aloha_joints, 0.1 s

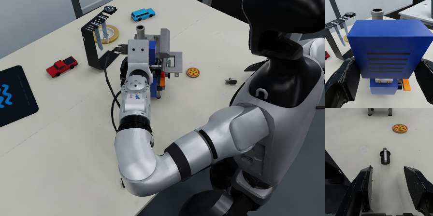R joints 33 -42 -18 11 37 -27 66, 136 -259 39, 68 63 -38, 68 -73 -1, 44. L joints -59 84 -49 -27 -85 12 -3, 325 56 213, 61 -75 -26, -78 -63 -1, 67. Camera -78 437 711, 40 -46 -79, -75 -66 0
[-1.031, 1.467, -0.862, -0.465, -1.481, 0.213, -0.046, 0.84, 0.573, -0.730, -0.310, 0.185, 0.653, -0.479, 1.154, 0.55]

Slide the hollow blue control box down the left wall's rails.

[-1.036, 1.437, -0.864, -0.465, -1.471, 0.218, -0.017, 0.33, 0.573, -0.730, -0.310, 0.185, 0.653, -0.479, 1.154, 0.56]
